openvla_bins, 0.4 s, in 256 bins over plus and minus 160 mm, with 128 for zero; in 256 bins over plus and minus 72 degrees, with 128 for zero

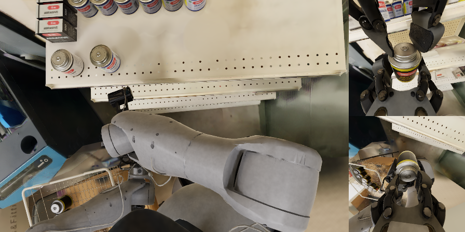R -108 29 767, -3 -6 100, 93 -36 1, 43. L -111 22 812, 2 -100 3, 100 2 5, 66. Camera 715, -13 -5 -99

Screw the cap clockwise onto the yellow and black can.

128 128 128 128 128 127 143 128 128 128 128 128 128 57
